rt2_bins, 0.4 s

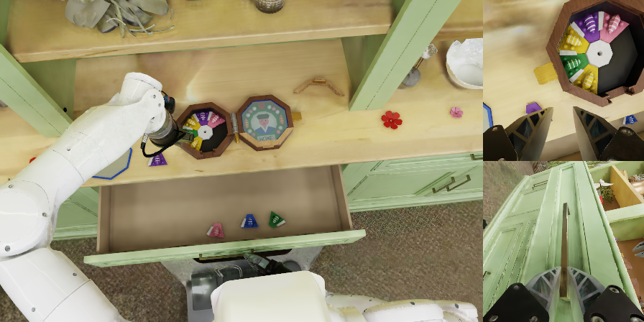R 216 -1 66, 63 75 -19, 29 0 96, 9. L 510 176 274, 13 -7 -99, -33 -94 3, 23. Camera 89 35 1233, 34 -4 -94, -11 -99 0

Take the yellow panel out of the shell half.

0 128 128 128 128 128 128 255 141 93 118 128 129 65 184
